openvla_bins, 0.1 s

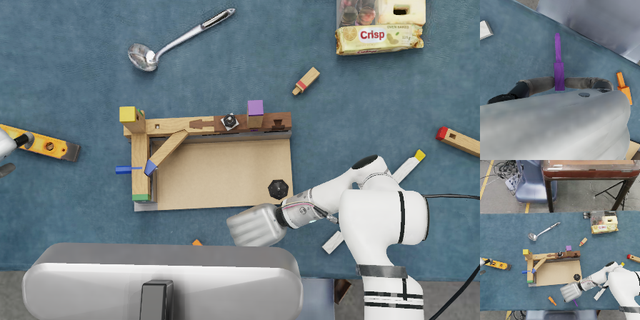R 39 168 1064, 12 32 94, -91 42 -3, 12, tips 5 100 112, -9 115 144, -17 78 93, -35 75 87, -51 83 81. L -408 -7 934, 28 16 95, 65 -76 -7, 38, tips -1 87 124, 19 121 151, 18 81 75, 34 84 74, 51 87 68. Camera 1136, 0 -15 -99

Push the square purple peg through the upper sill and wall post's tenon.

128 124 126 139 124 118 0 128 128 128 128 128 128 128 128 128 128 128 128 128 128 128 128 128 128 128 128 128 107 128 128 128 128 128 128 128 128 128 128 128 128 128 128 128
